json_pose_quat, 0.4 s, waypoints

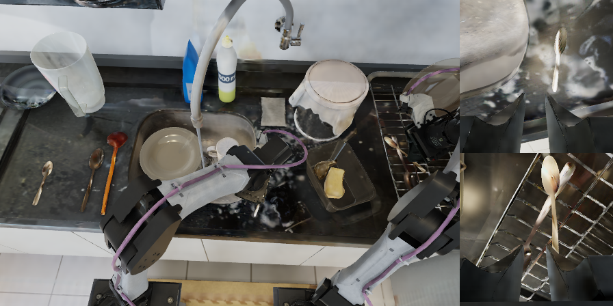R 364 -469 150, 35 17 -92, 56 -82 6, 24. L 264 -49 55, 27 -12 -96, -34 -94 2, 22. Camera -32 0 849, 48 1 -88, 4 -100 1
{"right": {"position": [0.364, -0.469, 0.150], "rotation": [0.030, -0.934, -0.295, -0.198], "gripper": 0.024}, "left": {"position": [0.264, -0.049, 0.055], "rotation": [0.035, 0.974, -0.171, 0.144], "gripper": 0.022}}

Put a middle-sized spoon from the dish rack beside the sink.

{"right": {"position": [0.371, -0.500, 0.147], "rotation": [0.039, -0.915, -0.342, -0.210], "gripper": 0.025}, "left": {"position": [0.272, -0.087, 0.056], "rotation": [0.044, 0.971, -0.190, 0.138]}}
